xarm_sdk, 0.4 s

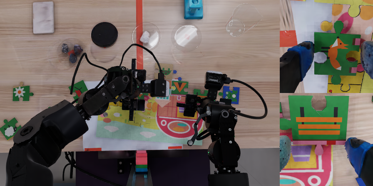R 219 -180 32, 23 -3 -97, -14 -99 -1, 51. L 251 0 33, -3 -24 -97, -100 6 1, 43. Camera 160 3 848, 11 0 -99, -2 -100 0
right.set_servo_cartesian([218.5, -179.9, 31.6, -179.7, -13.5, -8.2])
right.set_gripper_position(464)
left.set_servo_cartesian([251.4, 0.2, 33.4, 179.3, -14.0, -93.3])
left.set_gripper_position(389)

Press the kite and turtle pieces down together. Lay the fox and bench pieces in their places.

right.set_servo_cartesian([238.9, -173.9, 23.9, -180.3, -15.6, -6.3])
right.set_gripper_position(420)
left.set_servo_cartesian([271.9, -22.0, 25.2, 180.7, -14.4, -96.0])
left.set_gripper_position(352)
